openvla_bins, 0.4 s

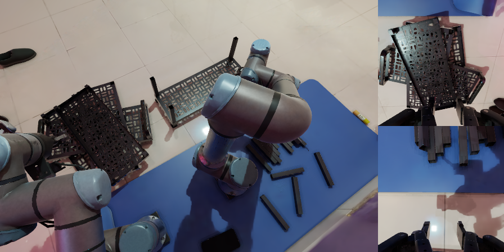R 341 -181 1049, 16 45 88, -86 51 -10, 45. L -423 55 609, -25 0 97, -86 45 -22, 36. Camera 1003, 0 -40 -92

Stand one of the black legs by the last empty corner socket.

138 182 110 83 138 119 133 128 128 128 128 128 128 106
